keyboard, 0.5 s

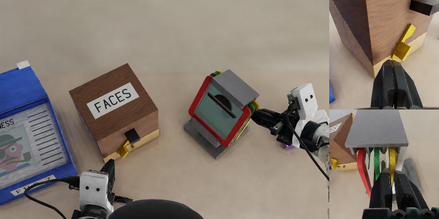R 186 735 366, -75 38 55, 67 42 61, 5. L -107 803 281, 17 26 95, 98 0 -18, 0. Camera 859, 1 89 45, 100 -1 0

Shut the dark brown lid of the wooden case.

R> x5
